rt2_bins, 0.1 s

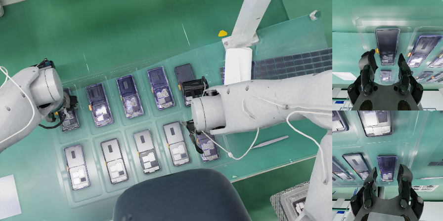R 323 -146 30, 0 1 -100, 0 -100 -1, 58. L 458 240 29, 0 0 -100, 9 -100 0, 59. Camera 180 -2 1202, 18 -4 -98, -21 -98 0

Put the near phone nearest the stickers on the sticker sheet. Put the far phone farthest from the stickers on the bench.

0 128 128 126 128 128 128 133 128 128 126 128 128 128 132
